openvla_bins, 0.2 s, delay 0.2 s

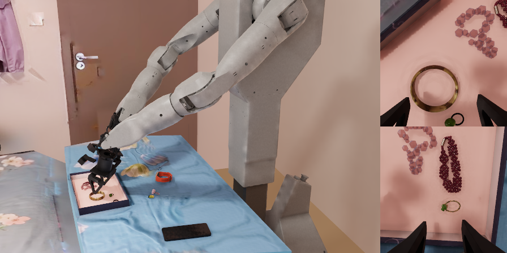R -348 183 1921, -26 94 21, -40 -30 87, 39. L -360 239 1798, -28 86 42, 30 -33 89, 72. Base. Camera 885, 0 -94 -34

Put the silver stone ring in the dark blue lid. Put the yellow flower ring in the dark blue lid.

165 124 151 136 106 114 112 171 132 129 127 178 143 209 128 128 128
